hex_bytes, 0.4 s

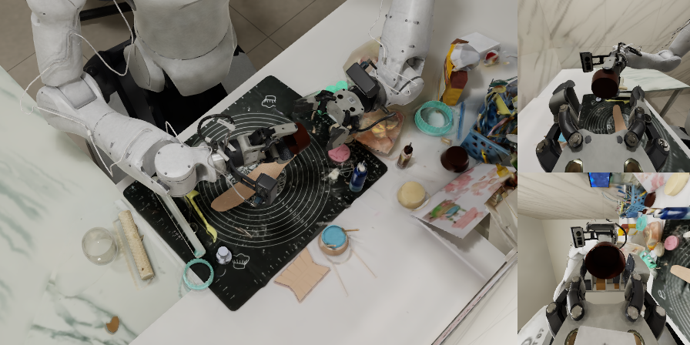R 68 1164 667, 95 3 32, -2 100 -2, 69. L 108 1152 688, -79 -18 -58, -59 0 81, 90. Camera 1424, 0 89 45, 100 0 0

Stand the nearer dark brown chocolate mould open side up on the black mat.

8388E276262A7326AEC418C97D75D27F87F77FC3FB
